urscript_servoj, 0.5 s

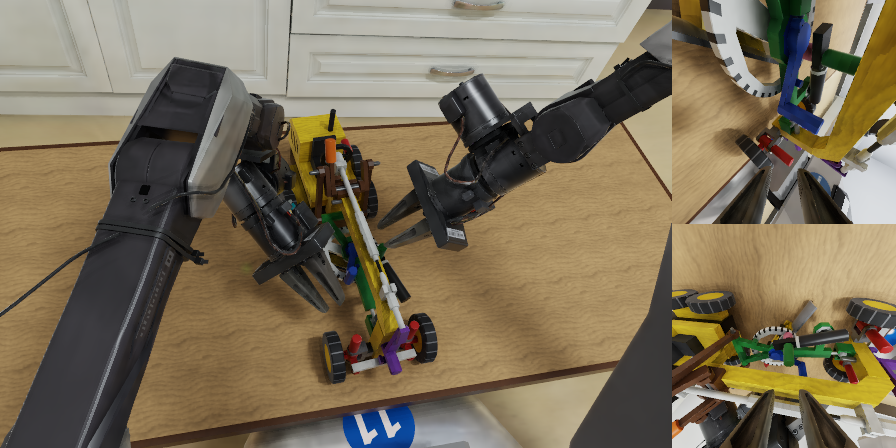R joints 37 114 -63 -3 17 116, 310 -24 442, 5 63 -78, -98 -11 -16, 23. L joints -25 147 -114 73 -43 13, 253 63 391, -69 -53 -49, -8 -62 78, 26. Camera -39 181 992, 54 -20 -81, -19 -97 12
servoj([0.6392, 1.9957, -1.0986, -0.0550, 0.3025, 2.0287]) # right
rq_move(193) # right
servoj([-0.4306, 2.5621, -1.9982, 1.2695, -0.7576, 0.2319]) # left
rq_move(186) # left

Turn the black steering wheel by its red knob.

servoj([0.5596, 2.0270, -1.5062, 0.2616, 0.4796, 1.6663]) # right
